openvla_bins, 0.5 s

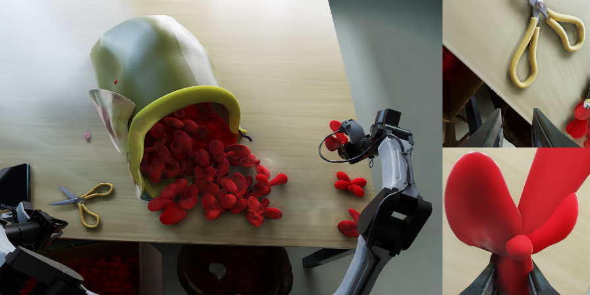R 426 18 962, -17 15 97, 91 -37 22, 23. L -463 232 799, 26 14 96, 53 -85 -2, 27. Camera 916, 1 -48 -88

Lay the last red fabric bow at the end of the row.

150 140 143 127 132 138 46 128 128 128 128 128 128 69
